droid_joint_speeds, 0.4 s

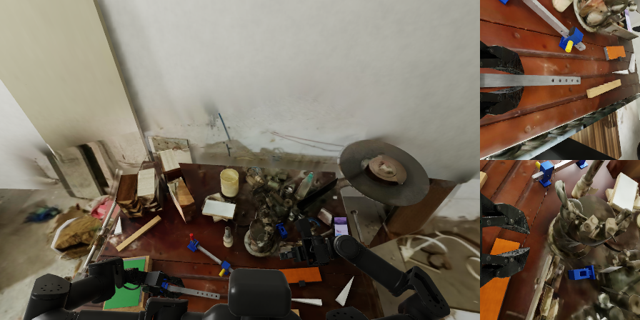R joints -54 -71 56 -128 -138 49 -52, 355 -147 129, 26 36 -89, 35 -90 -26, 26. L joints -19 113 -69 -119 24 -31 -30, 196 296 65, 4 -67 -74, -99 8 -13, 20. Camera -92 34 1226, 68 4 -74, 7 -100 1

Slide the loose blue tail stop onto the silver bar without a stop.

[-0.21, -0.04, 0.10, 0.07, -0.02, 0.15, -0.02, 0.71, 0.00, 0.00, 0.00, 0.00, 0.00, 0.00, 0.00, 1.00]
